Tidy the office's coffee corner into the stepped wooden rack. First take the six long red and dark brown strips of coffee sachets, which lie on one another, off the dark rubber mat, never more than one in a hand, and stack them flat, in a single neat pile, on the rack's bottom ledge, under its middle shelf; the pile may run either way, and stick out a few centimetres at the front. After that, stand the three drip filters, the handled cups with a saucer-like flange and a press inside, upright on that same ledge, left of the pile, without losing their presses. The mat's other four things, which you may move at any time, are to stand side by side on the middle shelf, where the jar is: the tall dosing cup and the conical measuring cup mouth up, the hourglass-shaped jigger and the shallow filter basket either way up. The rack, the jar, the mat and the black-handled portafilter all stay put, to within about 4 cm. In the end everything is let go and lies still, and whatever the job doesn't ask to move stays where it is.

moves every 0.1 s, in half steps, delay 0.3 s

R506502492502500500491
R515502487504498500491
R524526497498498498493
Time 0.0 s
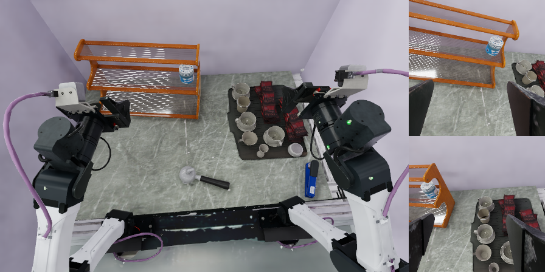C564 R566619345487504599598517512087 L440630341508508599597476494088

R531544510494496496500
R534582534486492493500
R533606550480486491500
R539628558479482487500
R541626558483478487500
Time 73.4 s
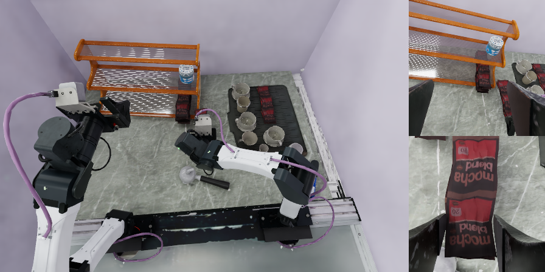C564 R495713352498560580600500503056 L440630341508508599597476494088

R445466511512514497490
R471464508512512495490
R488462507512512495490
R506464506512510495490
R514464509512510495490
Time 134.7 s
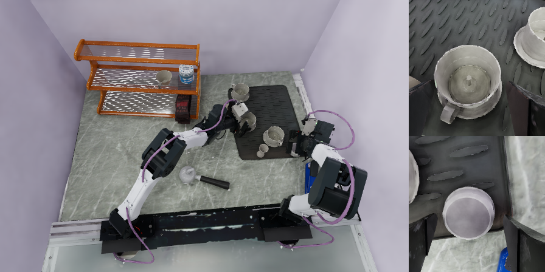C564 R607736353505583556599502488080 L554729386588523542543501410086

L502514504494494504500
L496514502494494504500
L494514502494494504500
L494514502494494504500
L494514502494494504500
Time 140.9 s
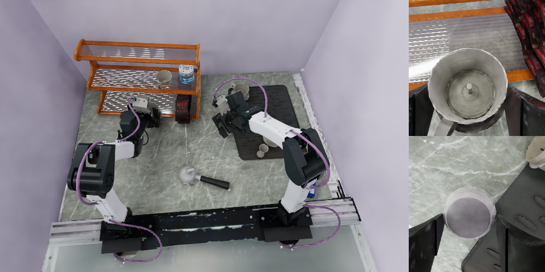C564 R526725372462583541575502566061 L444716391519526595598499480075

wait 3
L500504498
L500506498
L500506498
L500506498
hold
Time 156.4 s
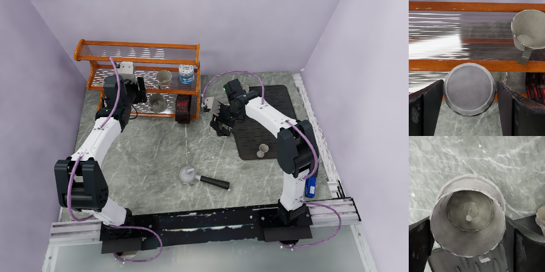C564 R519720371444582509519502598075 L435686398505537593600499495062

R502508502 L500506506
R502516502 L499510512
R502530502 L500516526
R502544502 L502520536
R502558502 L505522552
R504568498 L504522562
R504564498 L506522568
R502556500 L508524569
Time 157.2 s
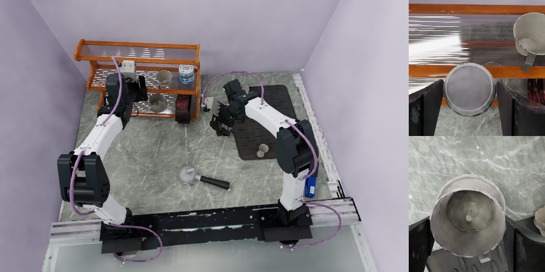C564 R519722371444582510519502598075 L435689403505538593600499495062

R502540500 L506524560
R502530502 L505522552
R504524498 L504516540
R504520498 L506512530
R506520494 L505504516
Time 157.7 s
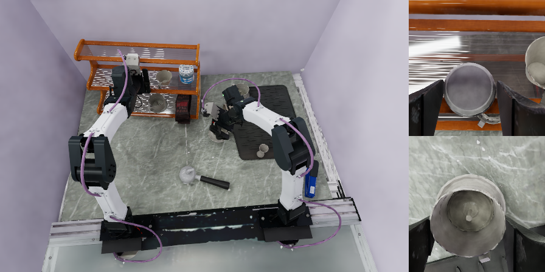C564 R519730371444582509519502598075 L435694417505537593600499495062

R506520492 L504502506
R506520492
R506520492
R506518492
R504510496
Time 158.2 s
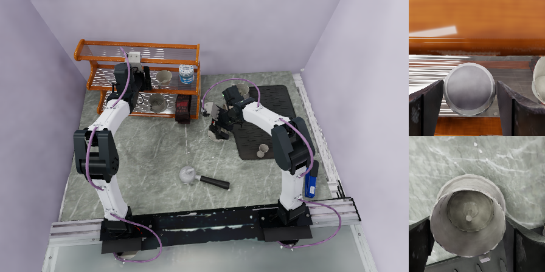C564 R519731372444582510519501598075 L435696421505537593600499495062

R502504502
hold
hold
hold
hold
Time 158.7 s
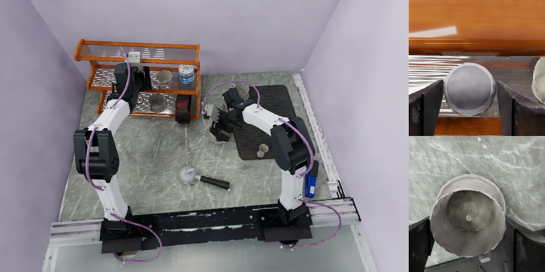C564 R519732371444582509519502598075 L435696421505537593600499495062

hold
R502502500500500498514 L502500500500500500518
R500502500500500498514 L502500500500500500518
R500500500500500498513 L502500500500500500517
hold
R502482502504500500500 L500478492504500500500
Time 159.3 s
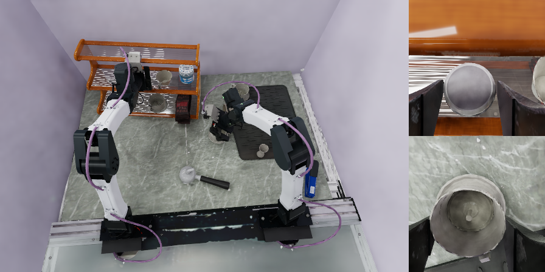C564 R519732371444582510519502598086 L436695421505537593600499495078

R502462504506500502500 L499456486508498500500
R502446502506500502500 L498448472508498500500
R504430502506500502500 L496442458508500500500
R508404502506504502500 L496440434
R514380505508508502500 L493448417502500500500
R526358506506518504500 L496460398
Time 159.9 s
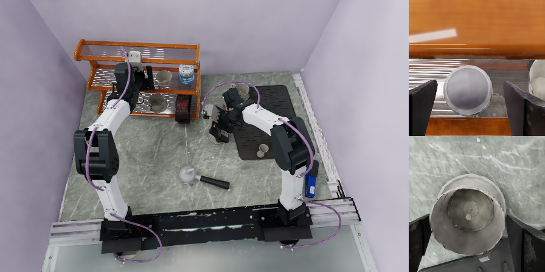C564 R519731371444582509519502598087 L436691419505535594600499495079

R540346504504526502500 L499468386498502500500
R562350510502544504500 L514490367496510502508
R577356515500556504500 L528502359498516502508
R591392523498570504500 L556524357498528502506
R596422534496580504500 L580538362500538500500
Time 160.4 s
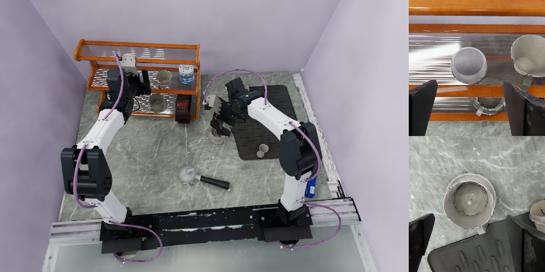C564 R521712373442580517526499597087 L436683403506532595600499494081

R595474550496588504500 L609556378500552500500
R594512564498592504500 L631570391500560500500
R585540587502592504500 L650570407502566500500
R580550607508588504500 L661568415504570498500
R566536636512580505500 L666562428508568496500
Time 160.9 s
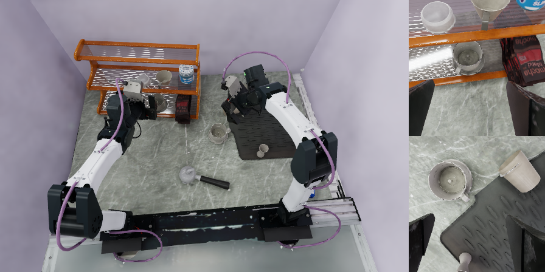C564 R538703380455580539568502573087 L453691377528533590596500471087

R559536650512574505500 L666558440510564495500
R549514657512562503500 L659574453508556494500
R538482667518554503500 L651592457506550494500
R531460652520542501500 L628592467506538494500
R528462630516536501500 L610584474506530494500
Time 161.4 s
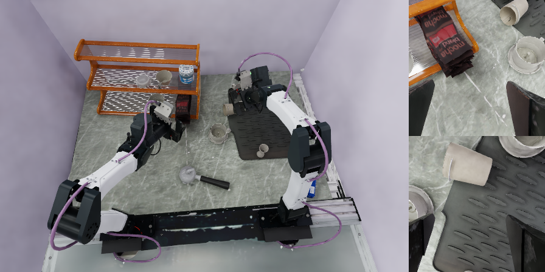C564 R547715399472581551590504543087 L482701366559530575579499439087

R529482586506528498500 L583560487508520494500
R529498558500524498500 L564542494508514492500
R526508530498518498500 L544518505510508493500
R525504517498514498500 L529500512508504492500
R523496509500512498500 L517488513508502494500
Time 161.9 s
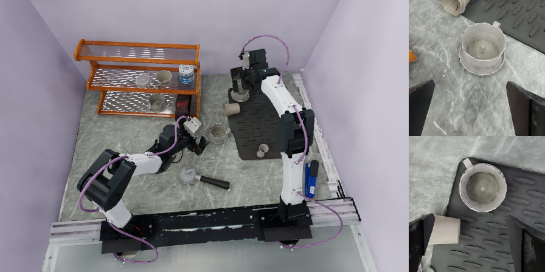C564 R548711423480575563596502527087 L504720361572530562566499424087

R521488511502510496500 L507484510506500494500
R521486511504510496500 L502492504
R521486511504510496500
R520486509504508498500 L498506498
R520486509502508498500 L498508496
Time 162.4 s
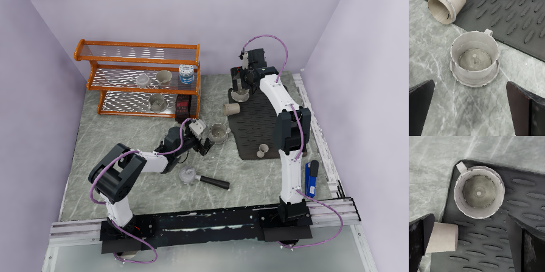C564 R548714424482576562597503525087 L508720363574525562564500423087

R518488509502508498500 L498508496
R514488507502506498500 L498508496
R508496502 L498508496
R502504498 L498506496
R498502498 L498506496
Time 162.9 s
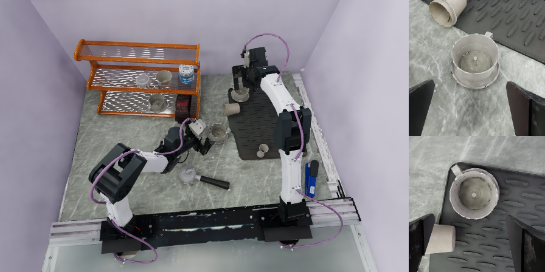C564 R550712426485575564598501522087 L508719363574524562564501423087

L498506496
L498506496
L498504496
L498504496
L498504496
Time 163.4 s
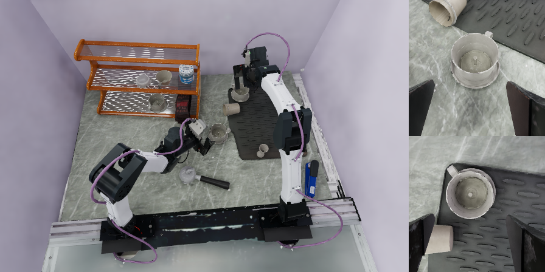C564 R551712426486576564598501521087 L508720363574524562564500423087

L498504496
L498504498
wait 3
R496510502 L504504500
R496518502 L508510500498500502500
R494534506 L516518507
R493550510 L523522513
R491570514 L535524526
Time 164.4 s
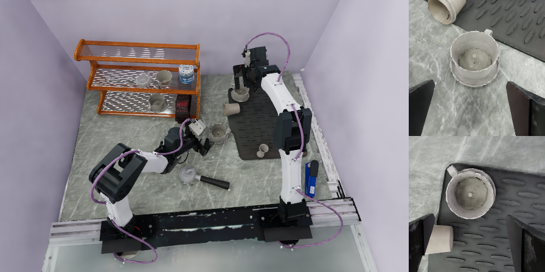C564 R551712426486576564598501521087 L508721363574525562564500423087

R491586516 L544516541
R489588517 L551508551508498494500
R489582517 L553506555508496494500
R491562516 L547506551508496494500
R493546514 L543504549508496494500
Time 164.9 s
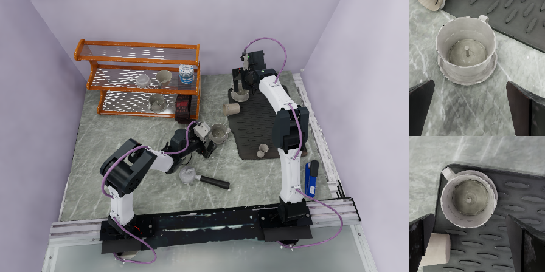C564 R551722428486577563598501521087 L513730364574530560563498422087

R493528512 L538496542508498494500
R493520510 L534490540508498494500
R496516504 L522488529506498496500
R496516502 L515488521506498496500
R496514500 L509488515
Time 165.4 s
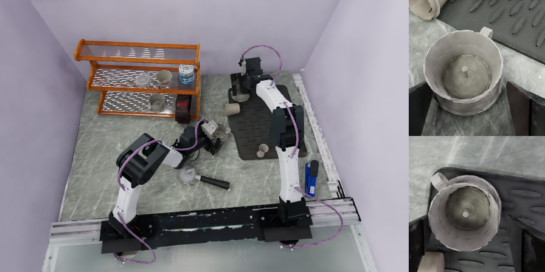C564 R550730430486576563598501521087 L520734371575528560563499422087

R496514500 L507488512
R498514498 L507486512
R500510498 L507488512
R500504498 L507488512
L505488510
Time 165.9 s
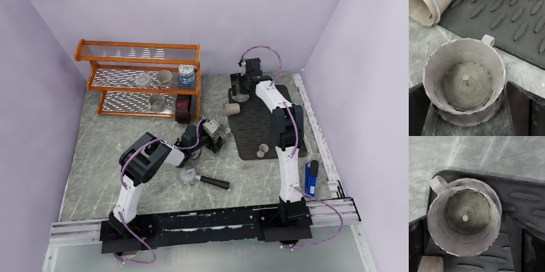C564 R550731430486576564598501521087 L521734372575527561563499423087

L504492506
L502494502
L502496502
hold
hold
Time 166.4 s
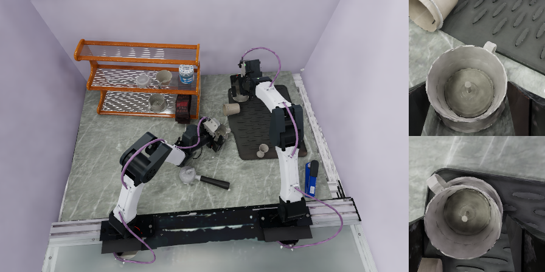C564 R550732430486576564598501521087 L522733373574526562564500423087

hold
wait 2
R500496500500498500471 L500500500500500500471
R498498500500498500471 L500500500500500500471
R500498500500498500478 L500500500500500500478
R500498500500500500485 L500500500500500500484
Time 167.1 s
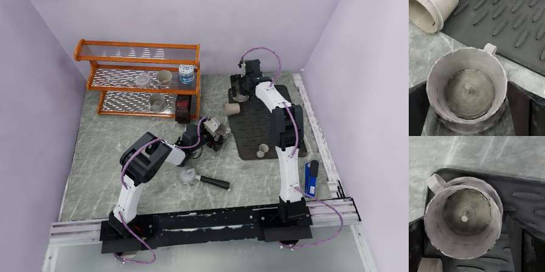C564 R550732430485576564598501521080 L522733373574525562564500423080

R500478502504500500485 L500474500502500498484
R500460502506500500485 L502450504506500494484
R500448502 L502434502506500494490
R500436502504500500490 L502418502506500494490
R500420500 L500398502506500496490
R502404500502500500490 L498384500506498494490
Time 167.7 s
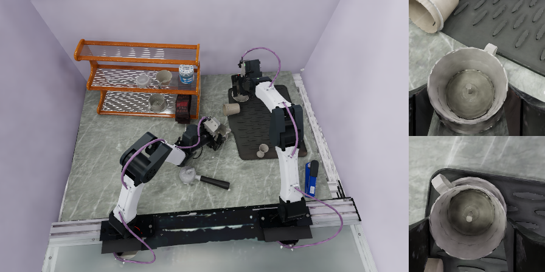C564 R550732430485576564598501521075 L522733373574526562564500423075

R500386506 L484376495506496494490
R500374508506500500490 L471378490504494496490
R500362504508498502490 L443384481504490496490
R500362498508498502490 L418398471502486498490
R499384484506494500490 L382422455500480500490
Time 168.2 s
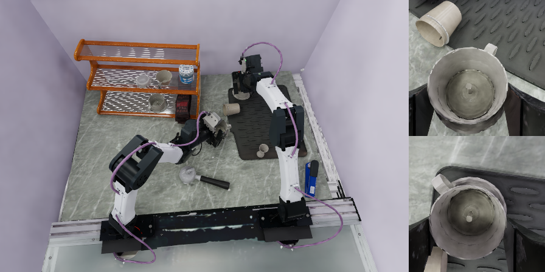C564 R550722430486577563598501521075 L521718372574524562564500423075

R496408472502490500490 L357440452496474502490
R491436453496478498490 L339454451496470502490
R484434439496468498490 L334460452496468500490
R472414422504452498490 L332474462498464500490
R463392406508440500490 L331490470496462502490
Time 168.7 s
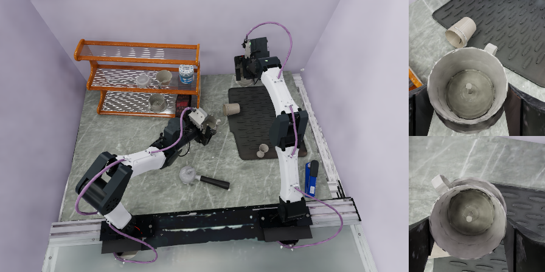C564 R550705429484576564597501524075 L499700364566522572573501432075

R452382387512424503490 L330518488492458504490
R443382384518414507490 L332540502486456505490
R435412372514404507490 L335554520486456503490
R432440362510400505490 L340558533488458503490
R428468364508398504490 L353556544494464502490
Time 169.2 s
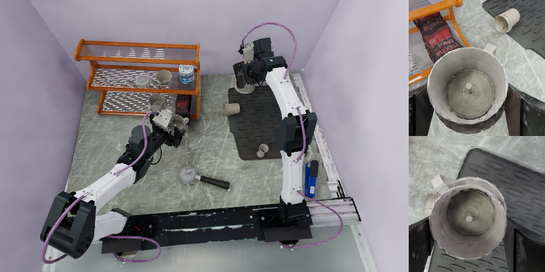C564 R546694411465577554584500554075 L466697363544522587589500454075

R430488364506398504490 L369556554496470500490
R427514372504402506490 L386550567502478500490
R429532382502408506490 L395538578508484500490
R426552394502416508490 L409512589516490503490
R425564404501424510490 L416488597522494503490
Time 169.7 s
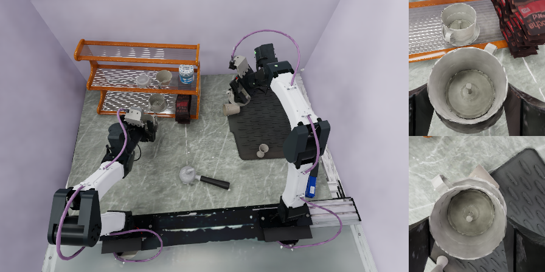C564 R538695392445578531549501587075 L439711371520533592598497480075

R427568420503436512490 L433474588526498506490
R429566440507446514490 L443472577524500505490
R434552462509458517490 L461474554520504505490
R439544476509466517490 L474472541516504505490
R449530485507474516490 L487470525514506505490
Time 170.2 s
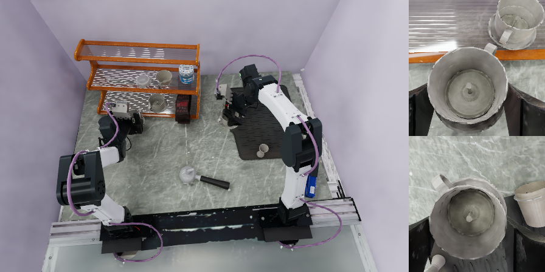C564 R528713374440580502510506599075 L422719385510532594599497490075

R459526488503480516490 L493468518514506505490
R469516488499484514490 L497472512512506505490
R475506489497488512490 L496476508512506505490
R479498489497490512490 L496478508510504505490
R479496487495492512490 L496478508510504505490
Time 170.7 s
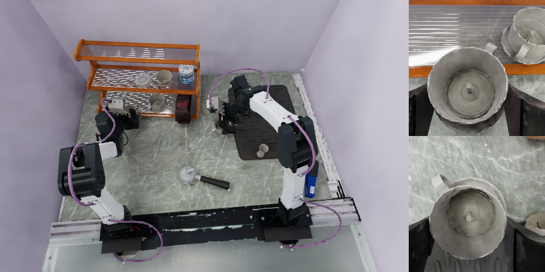C564 R522720372438578498497500600075 L419719389510530595599497490075

R479496485495492512490 L496480506508504504490
R479496485495492512490 L498484506506504502490
R483496485495494510490 L500488504
R487500487496494508490 L500492502
R492500492496498504490 L502496500
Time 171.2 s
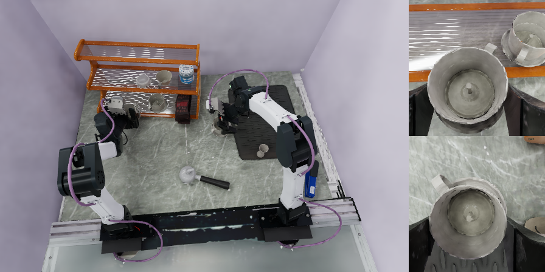C564 R521720372436577498496499600075 L419717390511527596599499488075

R498500496
hold
hold
hold
R502508500 L500504504
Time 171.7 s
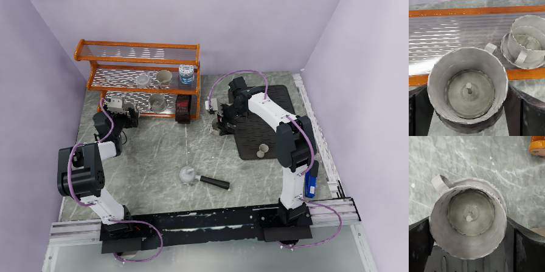C564 R519720371433574495493501600075 L419716390512526596599500487075

R502516500 L501510510
R502530500 L503516524
R502542500 L504522538
R502548502 L503532552
R500548506 L508536563
R497542510 L512538571
R497536514 L512538573
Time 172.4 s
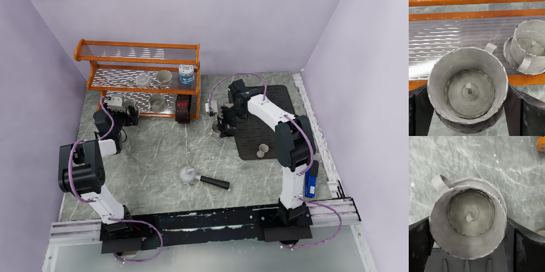C564 R520725370434575493493503600075 L418718395512525596599500487075

R497524514 L508538565
R497516512 L505536554498494500490
R497506510 L502530540496494500490
R500502508 L502528528496494498490
R500502506 L503522518496494498490
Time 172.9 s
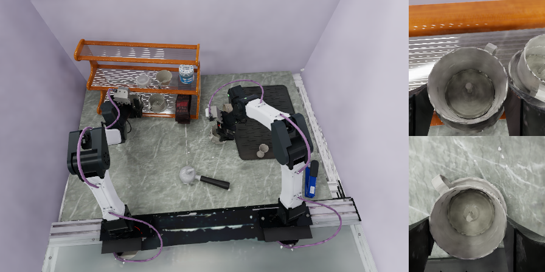C564 R519732370434575493493503600075 L420723409514525596599501485075

R500502506 L503522510496494498490
R502502504 L504522504496494498490
R502502504 L504522500496494498490
L502518500496496498490
L502516500496496498490
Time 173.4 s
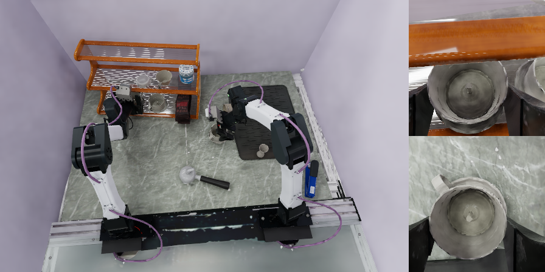C564 R519732370434575494493502600075 L420724413513524596599501486075

L502516500496496498490
L502514500496496498490
L502510500
hold
hold
